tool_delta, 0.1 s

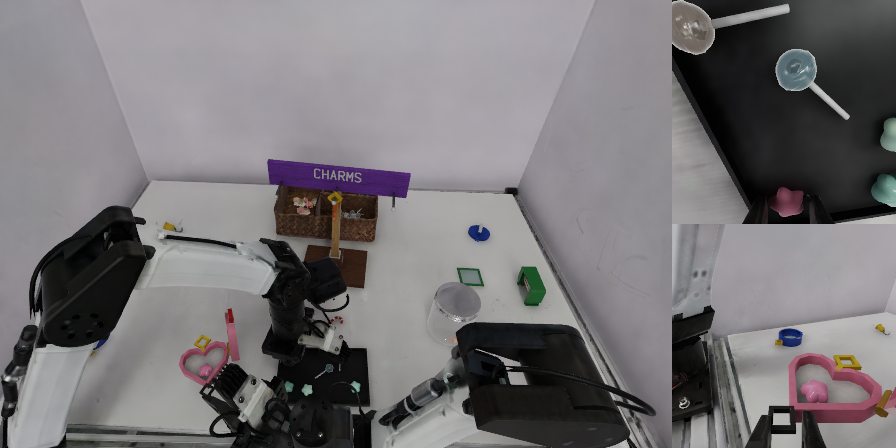R -163 550 243, -90 4 43, 43 -4 90, 16. L -71 671 376, -1 100 0, -25 0 -97, 24. Camera 691, 1 67 75, 100 -2 0

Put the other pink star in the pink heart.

R500500500500500500488 L499497503500501498501
